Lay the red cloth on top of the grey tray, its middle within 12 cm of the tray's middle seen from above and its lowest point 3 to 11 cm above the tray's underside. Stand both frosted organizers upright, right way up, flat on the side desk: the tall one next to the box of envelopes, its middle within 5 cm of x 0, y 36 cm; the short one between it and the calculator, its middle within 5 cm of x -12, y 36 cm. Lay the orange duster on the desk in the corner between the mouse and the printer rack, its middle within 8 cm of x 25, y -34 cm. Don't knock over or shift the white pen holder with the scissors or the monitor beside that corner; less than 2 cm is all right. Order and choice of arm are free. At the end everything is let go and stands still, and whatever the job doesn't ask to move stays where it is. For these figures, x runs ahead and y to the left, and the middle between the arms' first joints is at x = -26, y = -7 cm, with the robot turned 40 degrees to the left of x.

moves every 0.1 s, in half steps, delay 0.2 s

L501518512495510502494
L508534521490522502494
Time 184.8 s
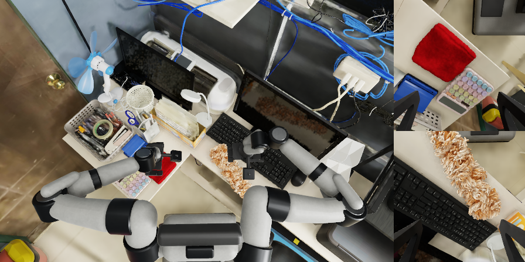C566 R539762336500600499400500500089e600700279 L450772335501600500500500400089e394686284

L513558539487538505485
L519574541481548507489
L519586550479554508483
L523588550477556507489
L526586545477552507484
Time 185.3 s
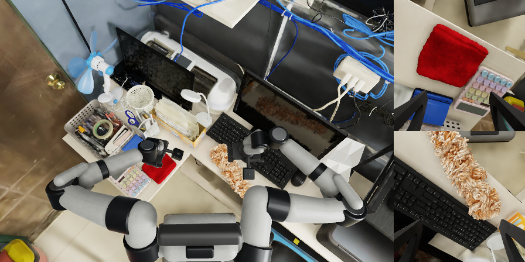C566 R539762336500600499400500500089e600700279 L450785346492599488469486406066e400694293

L525574546480548506490
L522556534485536504491
L517542521490524502500e545524536
L515522507494514499500e527506519
L509506500498506499500
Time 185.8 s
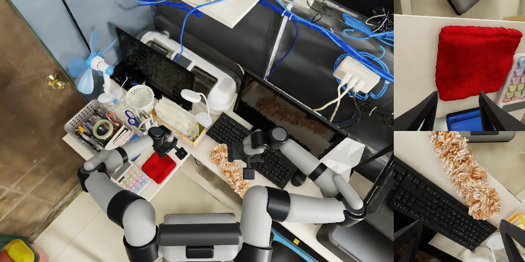C566 R539762336500600499400500500089e600700279 L452802356480595477441470425045e411706306

L510498498
L508500497
L506502496
L504502495
L504502495
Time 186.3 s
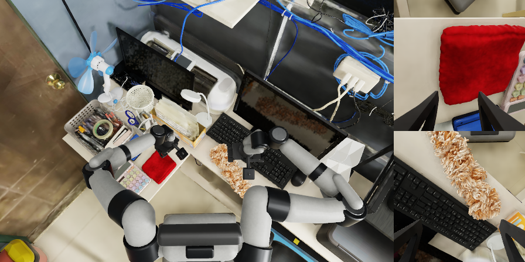C566 R539762336500600499400500500089e600700279 L453803357480595477440469427045e414707308

L503502497
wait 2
L500522500
L500544500
L503548499
L503540499
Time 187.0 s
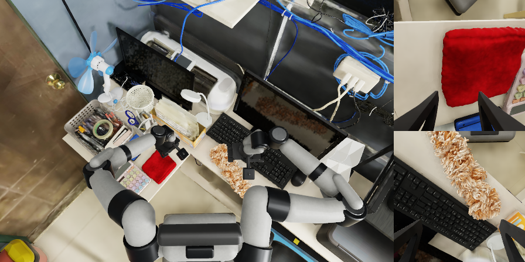C566 R539762336500600499400500500089e600700279 L453806357480595477439470427045e414708308

L503530503
L500528504
L499516506500500500460
L501504507500500500460
L501498507502500501471
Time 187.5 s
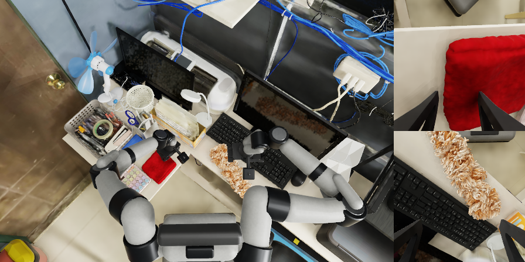C566 R539762336500600499400500500089e600700279 L453814356480595476439469428030e417713309

L497502503502500501491
L496500505501500503492
L498500505501500503492
L497500501502498501492
hold
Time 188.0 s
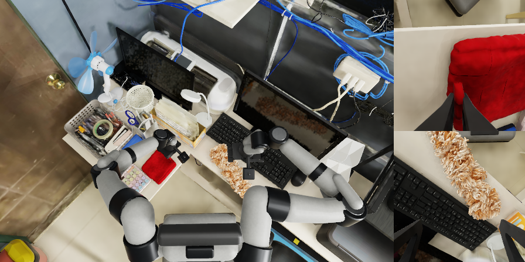C566 R539762336500600499400500500089e600700279 L454814357480595477438469428009e417714309

hold
hold
hold
L494480495500496500492
L486460492501494498492
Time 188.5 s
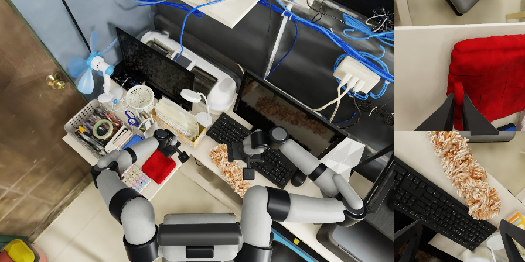C566 R539762336500600499400500500089e600700279 L454814357480595477439469427008e416712308

L475430487503490497492
L465410486505486498492
L461396484508484497493
L457390483508482497493
L460398482508484497493
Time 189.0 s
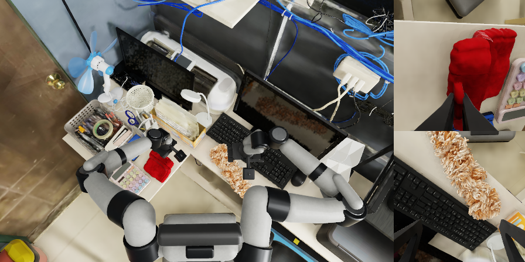C566 R539762336500600499400500500089e600700279 L450798353485597479445474421008e408702303

L463410485505484498493
L475434487503488497493
L483452490503492499493
L493474497
L498490499
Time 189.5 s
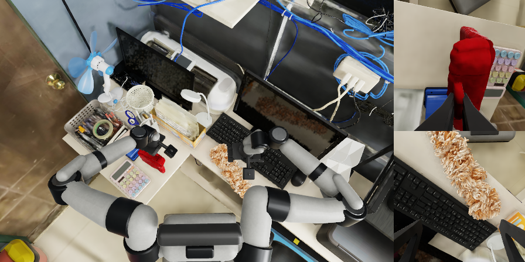C566 R539762336500600499400500500089e600700279 L442778349490598482453479414008e400688293

L502496496
L501496498
L503498499
L503498499
hold
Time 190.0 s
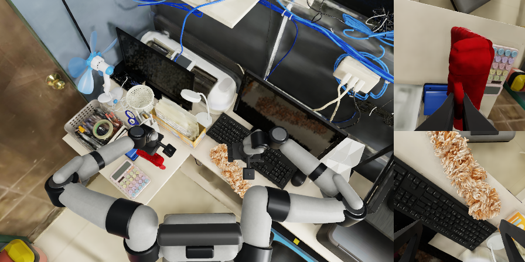C566 R539762336500600499400500500089e600700279 L442777349490598482454479414008e399686292

hold
hold
hold
hold
L476492509504488500493
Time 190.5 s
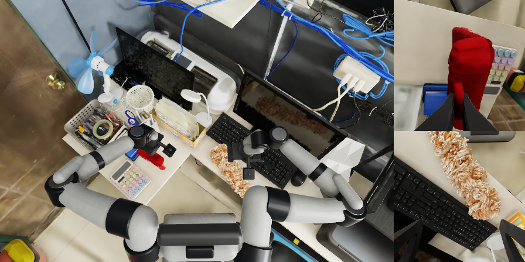C566 R539762336500600499400500500089e600700279 L442777349490598482454479414008e399685291

L452486518507476499493
L415476532512458499493
L397466548516448498493
L378464552517440501493
L378468546517440501493
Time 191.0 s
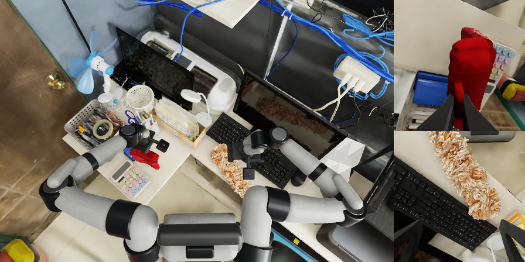C566 R539762336500600499400500500089e600700279 L429773354495599486477485404008e397683288

L380470547518440499493
L380476547515442500493
L379492553516448503493
L385506560519454502493
L399532562516464503493
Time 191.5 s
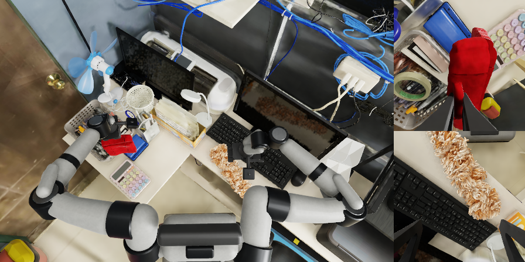C566 R539762336500600499400500500089e600700279 L398765366499600499528500404008e395682285

L419552567515476505493
L445560563513488506493
L462558560511496505493
L472554562511500505493
L476554564513502506492
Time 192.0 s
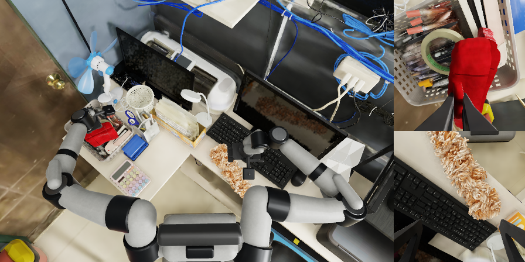C566 R539762336500600499400500500089e600700279 L376774381494599511549513414008e398692294

L482558555513504506492
L486562551511504505492
L490564542509502504492
L498564534507502503492
L505562527508504501492
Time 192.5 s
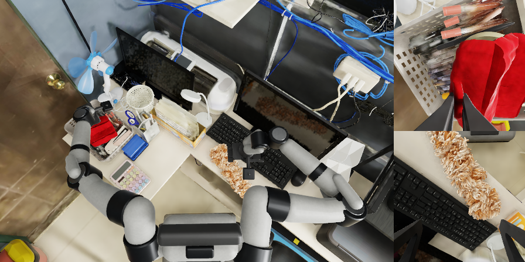C566 R539762336500600499400500500089e600700279 L368786395487597521548525416008e407706305

L510560522506504501492
L507546508
L515534496
L518524495e501504498
L512516497
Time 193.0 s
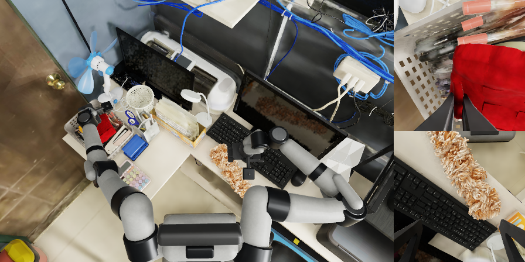C566 R539762336500600499400500500089e600700279 L366794400485595527547531417009e415717311

L509514495
L511514496
L507514494
L507514494
L507512494
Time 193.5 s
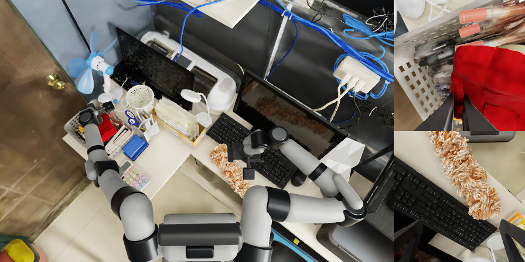C566 R539762336500600499400500500089e600700279 L367794400485595527547531417009e415718311

L507512494
L505512494
L505512494
L505510494
L505512494
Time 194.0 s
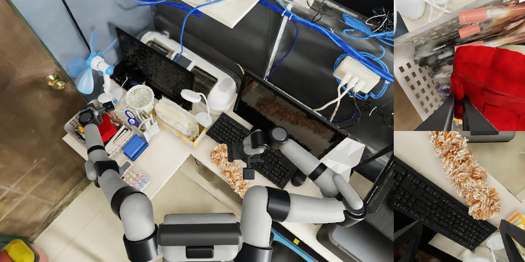C566 R539762336500600499400500500089e600700279 L367794400485595527546531417009e415718311

L503512493
L502510495
L504510495
L505512494
L504510495
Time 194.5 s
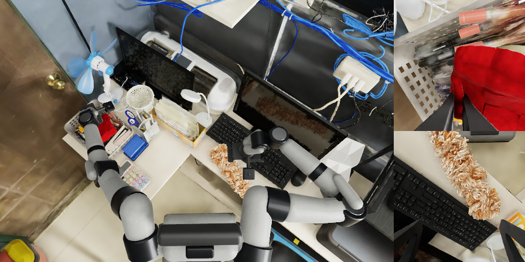C566 R539762336500600499400500500089e600700279 L367794400486595527547531417008e415718311

L502510495
L504510495498500499517
L504510495498500499517
L502510495498500499514
L500504496
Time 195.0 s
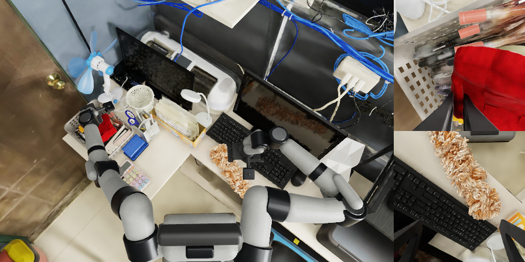C566 R539762336500600499400500500089e600700279 L367795400486595527546530417022e416718311

L495492502
L490484507
L490486507
L493464506
L493446506
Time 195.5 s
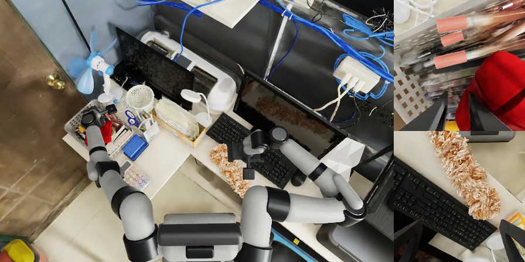C566 R539762336500600499400500500089e600700279 L369798399487596525547528416024e416716311

L480412500
L476424500505496504500
L478412499505498502500e526422514
L481430460e566426528
L465442427501500498500
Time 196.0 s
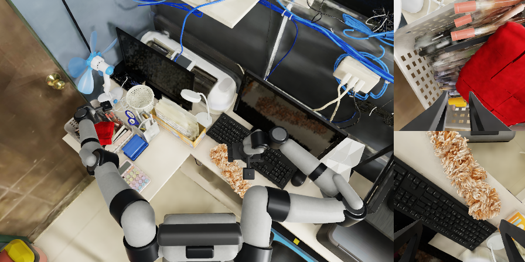C566 R539762336500600499400500500089e600700279 L367785396487596524547528416024e419700315

L475460454
L496482494e497464503
L514496513e491476500
L505496509
L497494503
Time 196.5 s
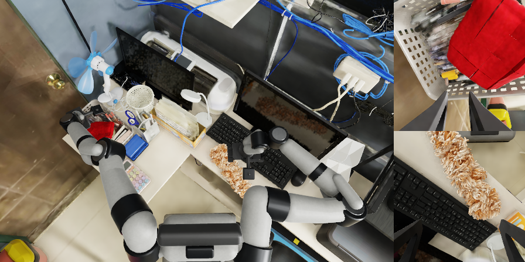C566 R539762336500600499400500500089e600700279 L363778386489596524548526416024e425689318

L498494504
L498496504
L498496504
hold
hold
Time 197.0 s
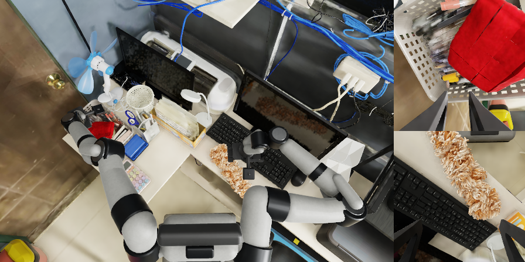C566 R539762336500600499400500500089e600700279 L363778386488596524547527416024e425688318

hold
hold
L482500487499498502500
L465498475499494502500
L437496456500486500500
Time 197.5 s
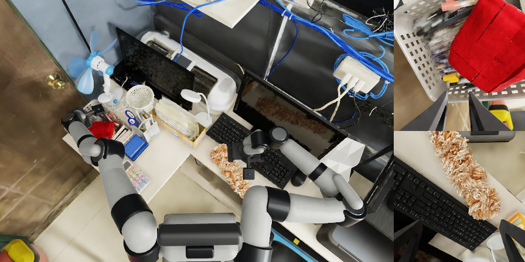C566 R539762336500600499400500500089e600700279 L363778387488596524547527416024e424688318

L419496441500482500500
L410500426500480500500
L411502420499480497500
L422500425499482497500
L431500429501484498500
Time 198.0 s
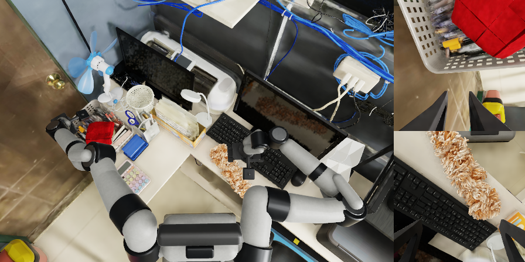C566 R539762336500600499400500500089e600700279 L344775373483596523558529424024e418688314

L453502448501488498500
L467504461499492497500
L485504480
L498504495
L504504500
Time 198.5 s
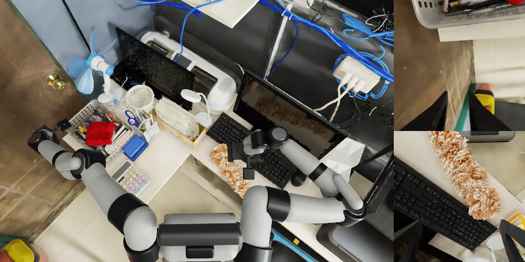C566 R539762336500600499400500500089e600700279 L332775362481596521565529430024e411689310

L504504500
L503504497
L505506498
L503504499
hold
hold
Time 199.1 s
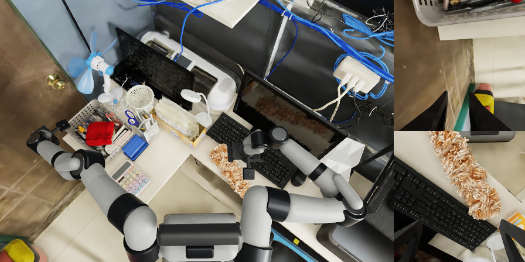C566 R539762336500600499400500500089e600699278 L332775362481596521566528430024e411689310

hold
hold
R525502498502504501500
R553504495504506500500
R595510493506510496487
R617514485504514495487
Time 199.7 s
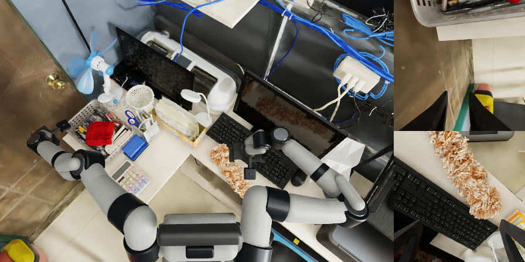C566 R543762337498600501400498503089e599691276 L332775362482596521566528430024e411689310

R639514484505516494483
R642512483505518494490
R644506488507518494484
R636502491509516495489e483464475
R635504489509518495483e489480480
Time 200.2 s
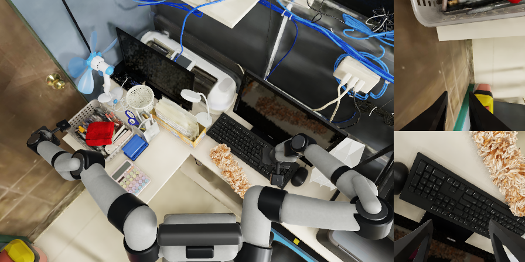C566 R574766333499600506401499515059e595665269 L332775362482596521566528430024e411689310

R629502492510516498489
R629504491508516497489
R635510484506518496495
R620516482505516498500
R611518482505514498500
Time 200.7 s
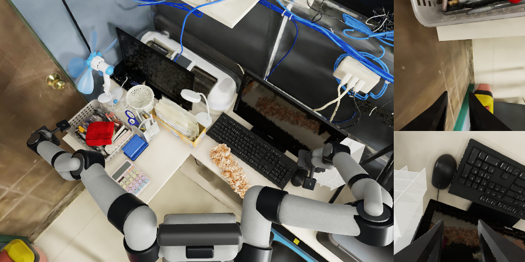C566 R608768330504599513405500530036e593661266 L332775362482596521566528430024e411689310

R582514489505510498500
R555514490504506500500
R522512495
R506508496
R498504499
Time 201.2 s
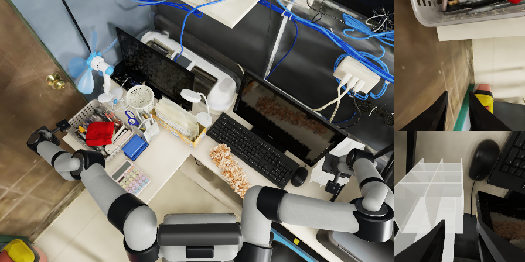C566 R628770327507598516408501538036e594664268 L332775362482596521565528430024e411689310

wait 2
R491520500
R487536501
R489550500
R496554500
R501548503
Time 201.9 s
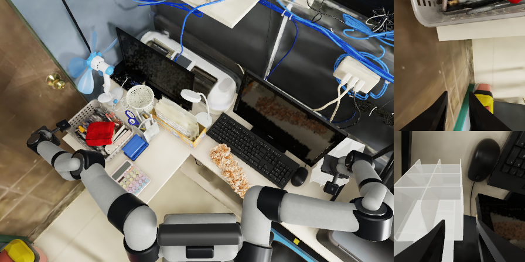C566 R626775328506598517407499538036e595668269 L332775362482596521565528430024e411689310

R506538507
R507518510500502496465
R505504504499502497465
R505498502501500498480
R505496504
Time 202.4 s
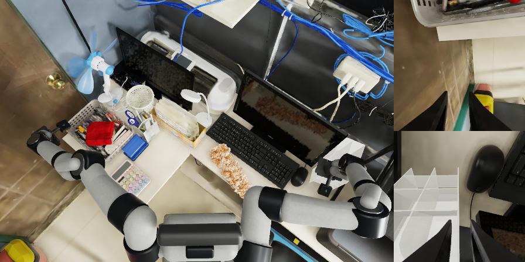C566 R625783328506599516408500538001e597674270 L332775362482596521565528430024e411689310

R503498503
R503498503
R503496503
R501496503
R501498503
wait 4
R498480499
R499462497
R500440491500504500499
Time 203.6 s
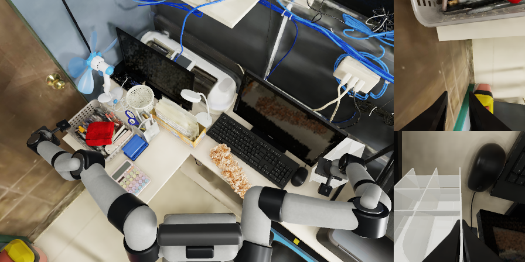C566 R625783329506598516407500538001e597672270 L332775362482596521565528430024e411689310

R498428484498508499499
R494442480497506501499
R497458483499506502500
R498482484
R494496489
